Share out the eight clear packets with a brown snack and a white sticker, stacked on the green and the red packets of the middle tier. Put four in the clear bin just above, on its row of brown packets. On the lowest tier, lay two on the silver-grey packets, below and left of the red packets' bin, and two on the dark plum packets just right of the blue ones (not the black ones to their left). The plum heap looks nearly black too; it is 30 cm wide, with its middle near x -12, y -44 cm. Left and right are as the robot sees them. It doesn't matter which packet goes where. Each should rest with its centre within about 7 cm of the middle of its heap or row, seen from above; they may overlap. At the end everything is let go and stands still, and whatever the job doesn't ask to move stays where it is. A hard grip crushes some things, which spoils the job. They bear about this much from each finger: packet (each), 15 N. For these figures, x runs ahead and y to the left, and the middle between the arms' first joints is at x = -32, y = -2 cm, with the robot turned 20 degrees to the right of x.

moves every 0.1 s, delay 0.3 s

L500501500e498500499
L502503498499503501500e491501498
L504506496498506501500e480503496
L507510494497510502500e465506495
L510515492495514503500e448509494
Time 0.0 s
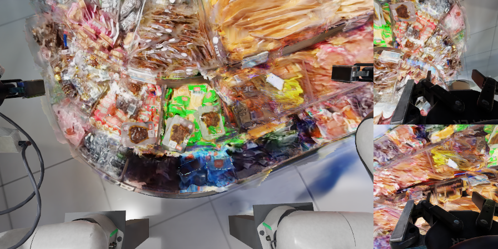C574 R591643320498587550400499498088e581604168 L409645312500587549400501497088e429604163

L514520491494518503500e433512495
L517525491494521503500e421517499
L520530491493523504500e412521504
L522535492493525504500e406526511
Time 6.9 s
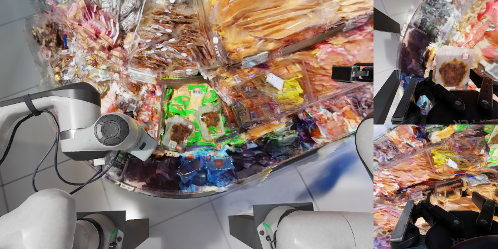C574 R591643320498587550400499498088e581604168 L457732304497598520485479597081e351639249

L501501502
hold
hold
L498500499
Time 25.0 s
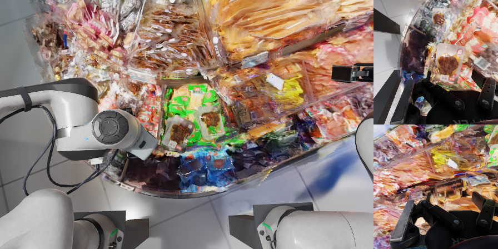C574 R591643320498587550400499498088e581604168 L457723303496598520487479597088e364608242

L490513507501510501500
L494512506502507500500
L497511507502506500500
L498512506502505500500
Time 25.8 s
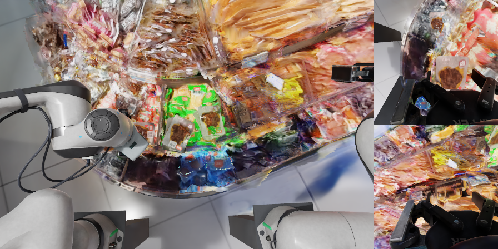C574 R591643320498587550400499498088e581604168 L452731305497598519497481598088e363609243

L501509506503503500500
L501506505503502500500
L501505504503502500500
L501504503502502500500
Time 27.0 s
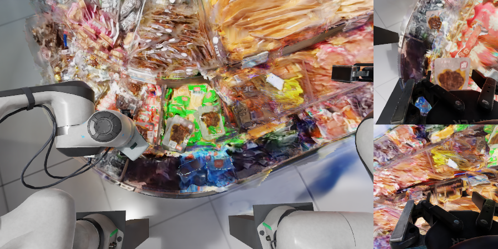C574 R591643320498587550400499498088e581604168 L452735307497598520501480598088e364609247

hold
hold
L500500499500500499477
L500500499500500499477
L500500499500500500477
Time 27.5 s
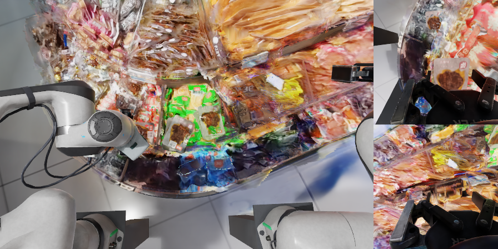C574 R591643320498587550400499498088e581604168 L452735307496598521501480598088e365609247

L500500499500500500492
hold
hold
hold
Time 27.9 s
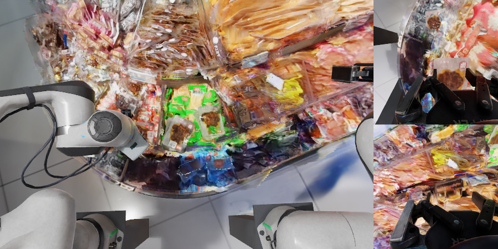C574 R591643320498587550400499498088e581604168 L452735307497598521501479598065e364609247

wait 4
L500495498
L500491497
L500481495
L500471492
L499476491
L498484491
L498493492497501500500
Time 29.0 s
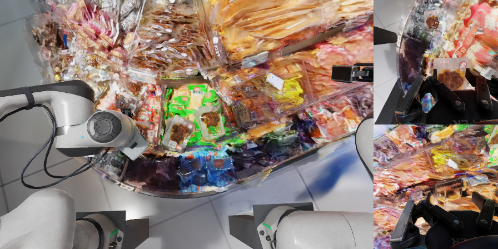C574 R591643320498587550400499498088e581604168 L453731307497597522500478597065e364608245

L500497492496501500500
L501497493496502500500
L501497495497502499500
L501497498
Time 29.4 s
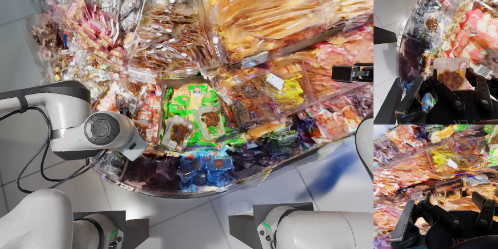C574 R591643320498587550400499498088e581604168 L452728306496597523499477597065e364607241

L501498499
L501498499
L502499499
L502499499
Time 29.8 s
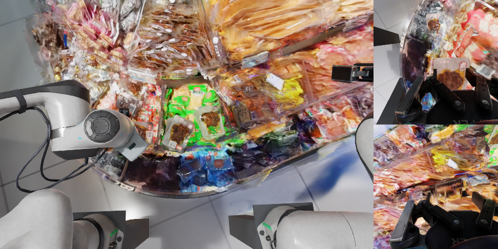C574 R591643320498587550400499498088e581604168 L452727305496598521501479598065e364607240

hold
hold
hold
hold
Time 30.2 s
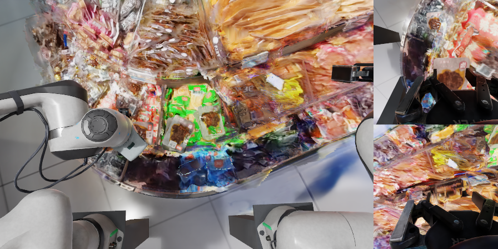C574 R591643320498587550400499498088e581604168 L452727305498598520501480598065e362609239

L487497494496499498500
L474492487492499496500
L473492487492499495500
L467494484492499494500
L466497479492499492500
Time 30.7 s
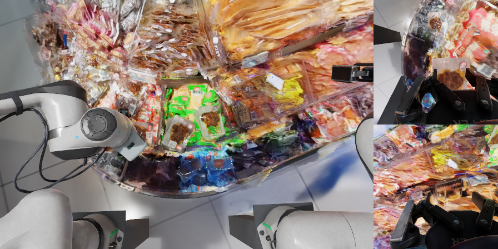C574 R591643320498587550400499498088e581604168 L450727304498599516501484599065e361609235

L467499477491500492500e484532434
L467506478493500492500
L468514479494501493500
L469521479495501494500
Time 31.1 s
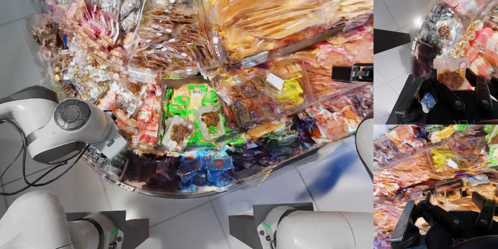C574 R591643320498587550400499498088e581604168 L438726299502600507500493600065e358613220

L480518485496500495500
L480525490498500497500
L480531495
L476539496502501499500e494512498
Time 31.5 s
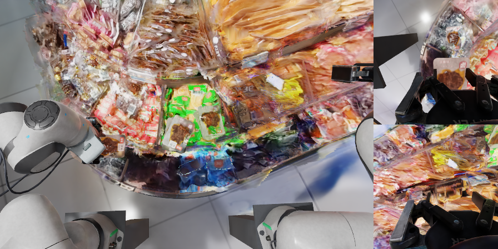C574 R591643320498587550400499498088e581604168 L428729293508600500501500600065e357619205

L480531500e495510499
L479534503503499499500
L478537507504499499500
L476544508505499499500
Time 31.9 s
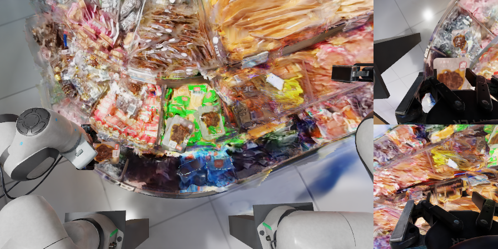C574 R591643320498587550400499498088e581604168 L423738289510599498502502600065e356622201

L481537507504499500500
L483539510504499499500
L485541514506500499500
L484547517507500499500
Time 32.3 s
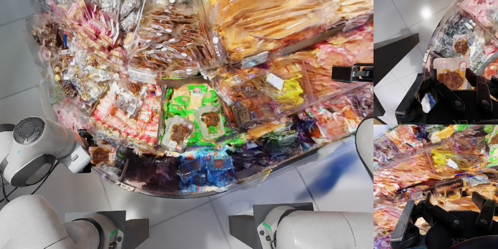C574 R591643320498587550400499498088e581604168 L418748289512599501500499600065e354626201

L488539515505499499500
L490541517506499497500
L491543521507499497500
L489549523509499497500e486545514
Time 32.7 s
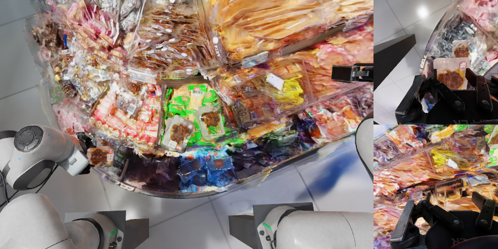C574 R591643320498587550400499498088e581604168 L414758291513599505500495600065e351633203

L491541518507499498500
L494542522507499497500
L495541525508499498500
L495541528509500498500
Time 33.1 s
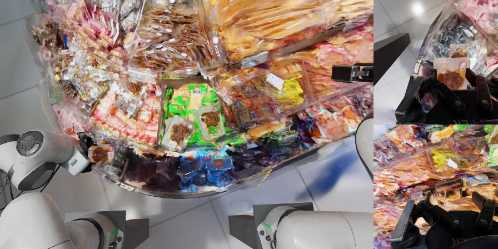C574 R591643320498587550400499498088e581604168 L412768295517598511499489599065e348643204

L496538524508500498500
L497534522507499499500
L497529519506499500500
L497524517506499500500
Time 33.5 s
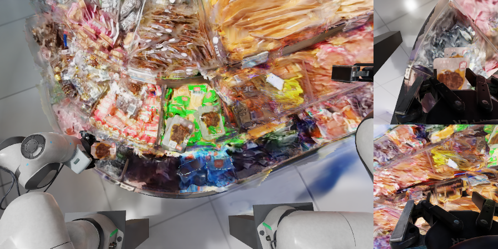C574 R591643320498587550400499498088e581604168 L412777302520596517498483599065e346654206

L496521514505499501500e496510520
L495519511504500501500e496503522
L494518508503500502500
L493516507503499502500
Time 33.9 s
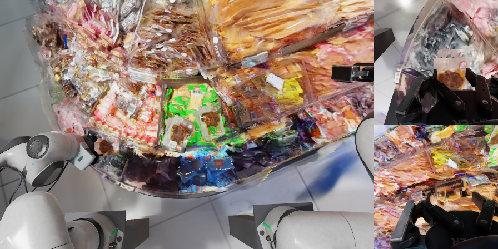C574 R591643320498587550400499498088e581604168 L414782307523595522496479598065e346662208

L493515507503498502500
L494515506503498502500e497497521
L494514504503498502500e496494522
L494512501502498502500
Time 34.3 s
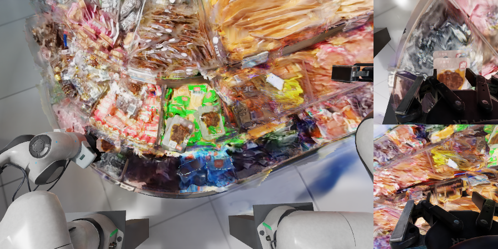C574 R591643320498587550400499498088e581604168 L414785310523594523497477597065e346664212

L493510500501499503500
L491508498501499503500
L490507497501499503500
L489506497501499503500
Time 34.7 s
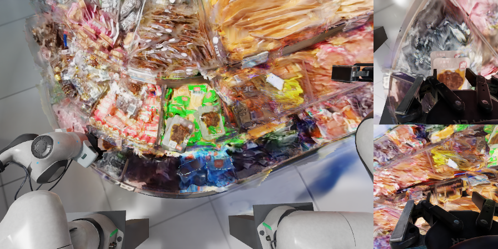C574 R591643320498587550400499498088e581604168 L415787311524594525496476597065e345665214

L490505496
L492503496
L493501496
L494500497
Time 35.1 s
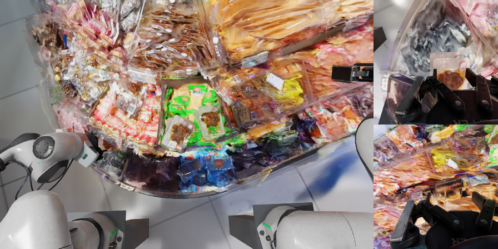C574 R591643320498587550400499498088e581604168 L414788311523594526495474597065e345665216

L496499498
hold
L502499500
L504499500
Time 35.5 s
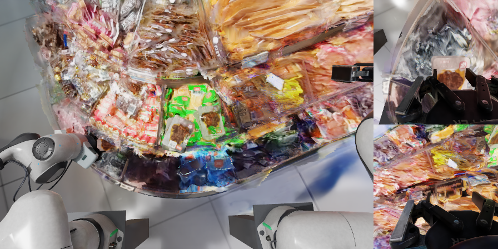C574 R591643320498587550400499498088e581604168 L412789311521594525496475597065e345663217

L504499500
L504499500
L504499500
L504499500
L504499500
L503500500
hold
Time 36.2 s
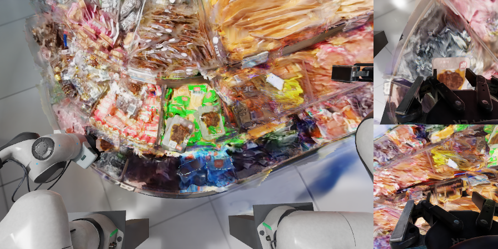C574 R591643320498587550400499498088e581604168 L412788311521594525496475597065e345662218

hold
hold
L500500501500499499513
L500500501500499499513
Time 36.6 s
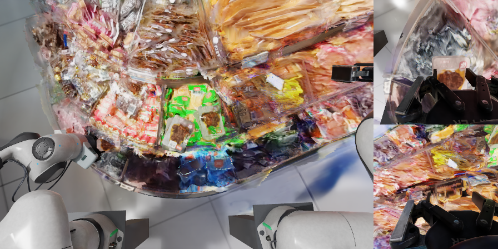C574 R591643320498587550400499498088e581604168 L412788310521594525496475597065e345662218

L499501500500499500513
L499501500
hold
hold
